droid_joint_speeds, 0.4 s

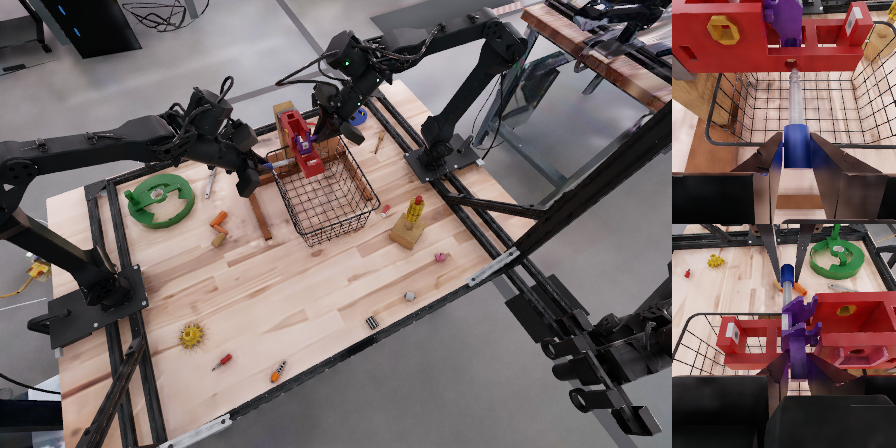R joints -14 69 59 -34 -9 -8, 62 -114 226, 2 72 -69, 100 -4 -1, 11. L joints 12 90 69 -25 10 11, 62 25 193, -2 -70 -71, -100 5 -2, 18. Camera -445 102 774, 44 -23 -87, -46 -89 1

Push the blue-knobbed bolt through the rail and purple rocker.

[0.00, 0.00, -0.05, 0.04, 0.00, 0.00, 1.00, 0.00, 0.01, 0.00, 0.03, 0.00, -0.02, 1.00]
